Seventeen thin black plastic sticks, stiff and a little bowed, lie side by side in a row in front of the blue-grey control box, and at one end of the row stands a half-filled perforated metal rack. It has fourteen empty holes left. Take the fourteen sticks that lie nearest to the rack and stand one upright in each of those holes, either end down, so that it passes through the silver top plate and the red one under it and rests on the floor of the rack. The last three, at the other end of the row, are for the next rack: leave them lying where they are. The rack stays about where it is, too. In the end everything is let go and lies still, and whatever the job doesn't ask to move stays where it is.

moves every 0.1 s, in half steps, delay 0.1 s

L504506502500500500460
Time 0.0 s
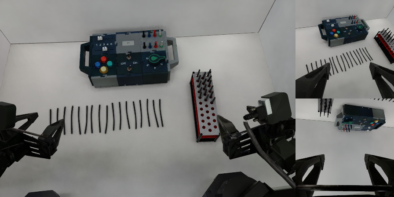C564 R550633308470557576406494468072 L441642309530554579595488472071

L507510502500500500460
L524528516499502499460
L537548528497502497476
L539552529496504498489
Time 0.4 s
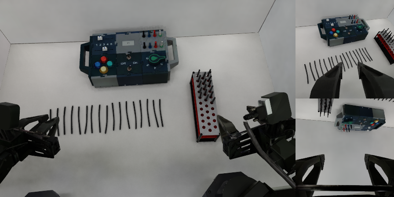C564 R550633308470557576406494468072 L444646311530554579595486473017

L536552535499506499500
L527558543497504497500
L526566547497502494500
L516544534
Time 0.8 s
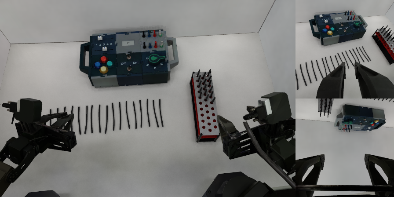C564 R550633308470557576406494468072 L450656317534555576594484470015

L519546532497498494500
L525550535499500493500
L533564540497502494500
L523542527
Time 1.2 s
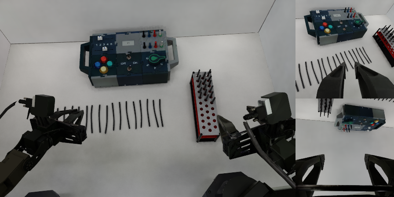C564 R550633308470557576406494468072 L454665324535555576594480471015

L531540523500498497500
L538548525499496496500
L542548524
L548548518499492501500
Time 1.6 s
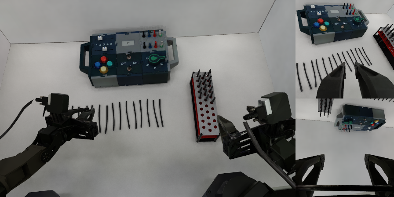C564 R550633308470557576406494468072 L460674328536556575593478472015

L555546517500488503500
L548532515499488501500
L555526511499486501500
L559524510499484501500
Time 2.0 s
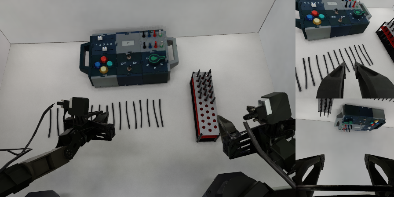C564 R550633308470557576406494468072 L467683329530559575595481478015

L559516507501488501500
L565514502501488504500
L569514500501486504500
L572512495501488504500
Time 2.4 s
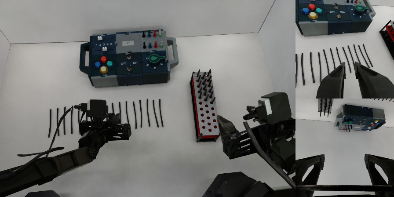C564 R550633308470557576406494468072 L478688329521561577598484485015

L574508491500486506500
L575508489498486507500
L582508485498484507500
L560502487500490503500
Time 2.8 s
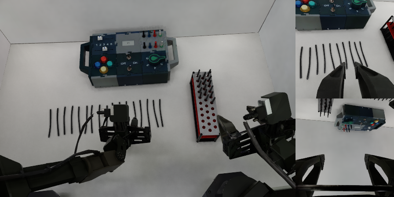C564 R550633308470557576406494468072 L490693327511563577599490494015

L560498485500490503500
L565500485498486504500
L581502478498486504500
L563496482499490501500
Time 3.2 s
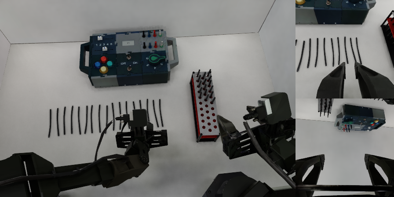C564 R550633308470557576406494468072 L500696324502565576600495502015

L556498483499490501500
L551498487497488503500
L553500486498490504500
L549496484499492501500
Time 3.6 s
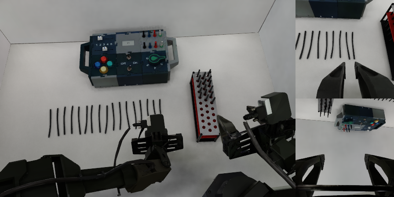C564 R550633308470557576406494468072 L508699321494566574600500509015

L541492488500494500500
L537488492500494497500
L527486496
L524486499
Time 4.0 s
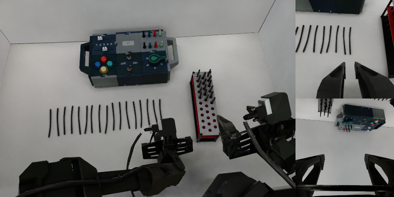C564 R550633308470557576406494468072 L513701319489567573599502514015

L520488501
L520490501
L521492502502500496500
L523492503
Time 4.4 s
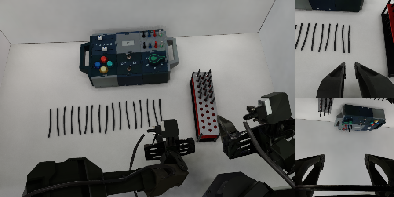C564 R550633308470557576406494468072 L514704319488567573599503514015

L520486503
L516480502503502494500
L514478500503502494500
L516476502503502494500
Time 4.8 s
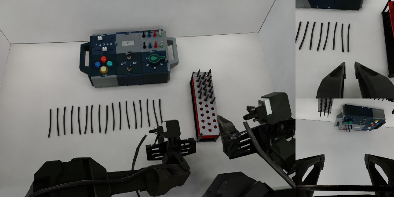C564 R550633308470557576406494468072 L515705319487568573599503514015

L514476503503502494500
L513476502503502494500
L511478503503502494500
L510480502
L508482500
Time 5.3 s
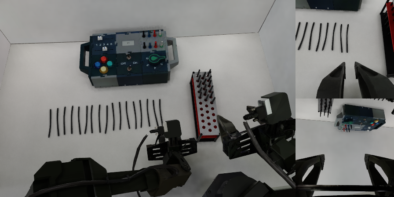C564 R550633308470557576406494468072 L516704319489567573599502514015

L504488502
L500496500
hold
hold
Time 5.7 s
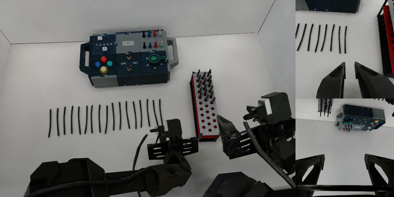C564 R550633308470557576406494468072 L516702319490567574599501513015

hold
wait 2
L495516515
L491530528
L483550546
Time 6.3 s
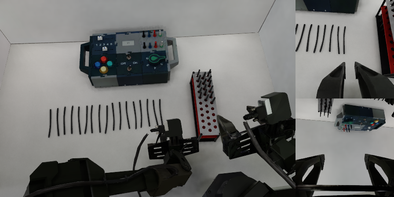C564 R550633308470557576406494468072 L517702320492567574599499512015

L473566562
L472566560498496504500
L475566552498496504500
L482562542
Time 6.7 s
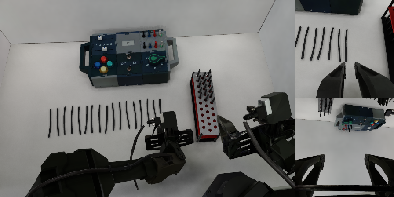C564 R550633308470557576406494468072 L514711330490567574599499513015

L489556535
L489550529
L489542524
L493538515
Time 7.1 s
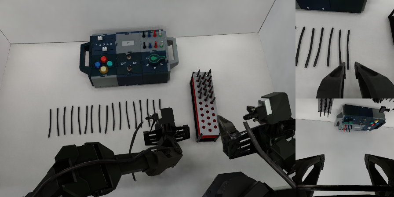C564 R550633308470557576406494468072 L513717335490567574599500513015

L497534511
L498532510
L497532508
L494532508
